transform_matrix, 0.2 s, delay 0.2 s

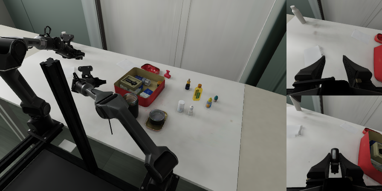R 341 249 68, 79 26 -55, 38 -92 12, 25. L 385 403 173, 68 19 -71, 26 -96 0, 54. Camera -285 -358 703, 67 32 -67, 43 -90 0
right matrix: 0.474 0.381 0.794 0.341 0.306 -0.916 0.257 0.249 0.825 0.121 -0.551 0.068; gripper: 0.025
left matrix: 0.686 0.264 0.678 0.385 0.187 -0.964 0.187 0.403 0.703 -0.001 -0.711 0.173; gripper: 0.054

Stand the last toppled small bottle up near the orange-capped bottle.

right matrix: 0.422 0.524 0.740 0.396 0.745 -0.666 0.047 0.150 0.517 0.531 -0.671 0.111; gripper: 0.000
left matrix: 0.686 0.263 0.678 0.385 0.186 -0.965 0.186 0.403 0.703 -0.002 -0.711 0.173; gripper: 0.055
